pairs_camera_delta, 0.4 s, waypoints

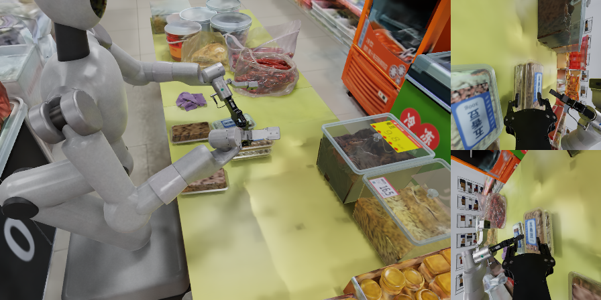R 89 -63 1136, 36 -11 93, 12 99 7, 50. L 73 -97 1245, 49 87 -1, 21 -13 -97, 51. Camera 887, 0 -72 -70

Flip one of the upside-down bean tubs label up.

R: position x=-115 y=-34 z=+36 rotation rx=+1.2 ry=+2.4 rz=-1.0 | L: position x=-40 y=-37 z=+0 rotation rx=+23.8 ry=-17.6 rz=+2.8 grip=-1
